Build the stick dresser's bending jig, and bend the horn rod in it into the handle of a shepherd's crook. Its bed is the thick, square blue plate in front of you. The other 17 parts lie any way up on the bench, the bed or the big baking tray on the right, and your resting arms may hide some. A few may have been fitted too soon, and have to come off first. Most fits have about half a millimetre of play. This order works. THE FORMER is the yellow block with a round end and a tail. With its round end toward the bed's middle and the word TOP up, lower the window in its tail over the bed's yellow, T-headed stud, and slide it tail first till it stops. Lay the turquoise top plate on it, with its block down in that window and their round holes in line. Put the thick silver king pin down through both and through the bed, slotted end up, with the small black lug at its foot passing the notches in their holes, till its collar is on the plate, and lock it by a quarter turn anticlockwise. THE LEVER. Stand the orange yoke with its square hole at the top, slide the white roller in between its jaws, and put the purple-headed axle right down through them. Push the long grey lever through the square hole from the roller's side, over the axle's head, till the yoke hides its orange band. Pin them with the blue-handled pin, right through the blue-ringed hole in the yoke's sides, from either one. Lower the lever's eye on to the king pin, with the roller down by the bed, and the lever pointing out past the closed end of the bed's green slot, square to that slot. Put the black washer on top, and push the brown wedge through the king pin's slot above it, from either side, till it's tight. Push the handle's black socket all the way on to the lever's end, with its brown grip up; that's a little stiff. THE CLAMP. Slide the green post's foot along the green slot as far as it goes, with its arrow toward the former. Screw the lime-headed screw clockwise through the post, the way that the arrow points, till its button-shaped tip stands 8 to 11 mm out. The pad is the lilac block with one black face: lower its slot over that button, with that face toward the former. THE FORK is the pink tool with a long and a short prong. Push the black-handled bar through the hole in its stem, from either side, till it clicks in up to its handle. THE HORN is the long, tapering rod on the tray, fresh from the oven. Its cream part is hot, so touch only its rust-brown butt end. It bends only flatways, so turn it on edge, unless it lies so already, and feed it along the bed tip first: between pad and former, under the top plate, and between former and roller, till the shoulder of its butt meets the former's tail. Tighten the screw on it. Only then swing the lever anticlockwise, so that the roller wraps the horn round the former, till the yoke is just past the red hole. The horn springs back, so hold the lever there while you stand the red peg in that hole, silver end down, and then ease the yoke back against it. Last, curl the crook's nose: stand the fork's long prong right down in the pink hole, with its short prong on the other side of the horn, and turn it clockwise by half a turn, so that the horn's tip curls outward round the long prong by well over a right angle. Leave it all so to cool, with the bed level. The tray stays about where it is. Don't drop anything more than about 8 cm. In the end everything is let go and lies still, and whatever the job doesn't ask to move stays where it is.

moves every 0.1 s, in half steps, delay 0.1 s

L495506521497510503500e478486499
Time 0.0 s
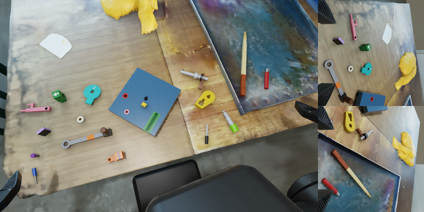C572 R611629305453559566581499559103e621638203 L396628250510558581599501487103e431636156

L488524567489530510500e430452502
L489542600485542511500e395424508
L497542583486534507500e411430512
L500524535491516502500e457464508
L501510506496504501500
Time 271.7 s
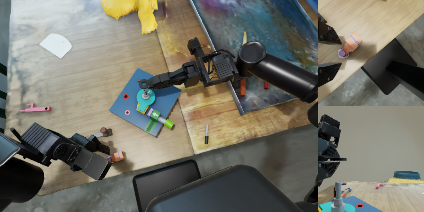C572 R494634312403506475505600504006e618605281 L453661253520597489455499411036e390586191

R638526569539516458495e580406465
R669516578541522456495e589402443
R680504575538526462495e588414424
R668496562530526468495e575436415
R636492544522524476495e555460422
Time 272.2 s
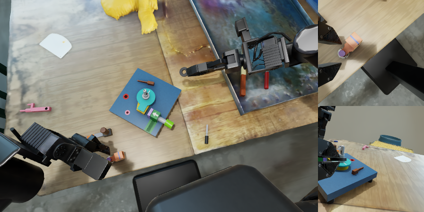C572 R534639329410544500542586529006e635587270 L453661253520597489455499411036e390586191

R583490521513516487495e535480447
R533494508507506496495e514492476
R506498501
hold
hold
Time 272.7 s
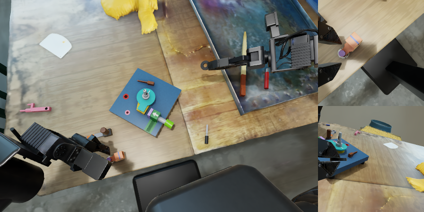C572 R544637332413549509549581531006e641583261 L453661253520597489455499411036e390585190

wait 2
L492492508500494500500e501498496
L473474527500478500500e501496488
L450450546502460499500e501492480
L437436549502450499500e502488474
L439434541502454499500e504488474
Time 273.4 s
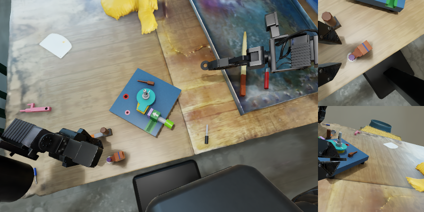C572 R544637332413549509549581531006e641583261 L445653260523597494478499402036e391584188

L460452530504470499500e502490484
L482476514502488499500e502494492
L496494501
hold
hold
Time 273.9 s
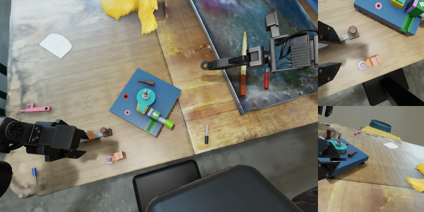C572 R544637332413549509549581531006e641583261 L440647263525597498491500400036e391583186

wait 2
L500502500e500500500
L500504502500498502500e500500502
L497506505e499500504
L496508509502498500500e499500504
L493510513502494500500e499500506
L491514512500494502500e498502508
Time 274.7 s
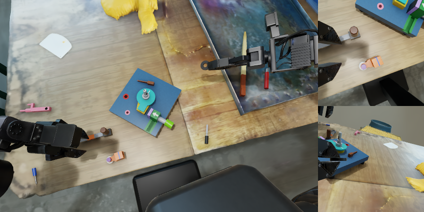C572 R544637332413549509549581531006e641583261 L439648265524597499494500400036e391583186

L492516515500494502500e499502512
L492520515500492502500e500504510
L492522517500492500500e500508510
L492524517500492500500e500512508
L491524514500490500500e500516508
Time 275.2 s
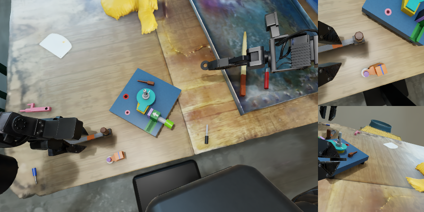C572 R544637332413549509549581531006e641583261 L437652269524597501501501400036e391584189

L491528512500488500500e501520506
L491534510499488498500e501524504
L492538506497488497500e501528502
L490542500497486497500e502530500
L490544498497486497500e503528497
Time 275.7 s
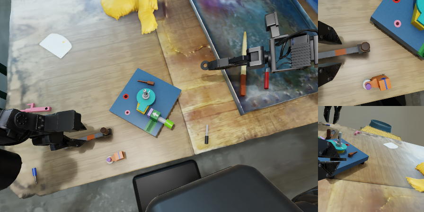C572 R544637332413549509549581531006e641583261 L434657273524597506512503401036e391587190

L484544496495486497500e503528495
L485542492495486497500e503524495
L485536494496486499500e502518492
L485532494498488500500e502514492
L486524497498490500500e502512492
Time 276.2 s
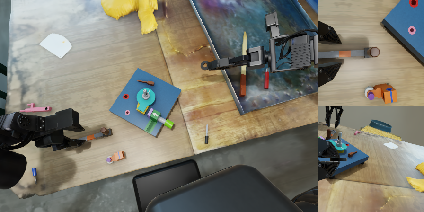C572 R544637332413549509549581531006e641583261 L430664274524597507523501403036e391592189

L487522495498492500500e501510494
L491514496498494500500e501508494
L493510496e501506496
L498506500e500504498
hold
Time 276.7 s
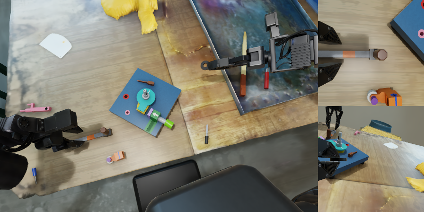C572 R544637332413549509549581531006e641583261 L427667273524597506528500404036e391593188

hold
hold
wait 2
L502508500500500500506
L504514501500500500506
L506510499500500500505e498490501
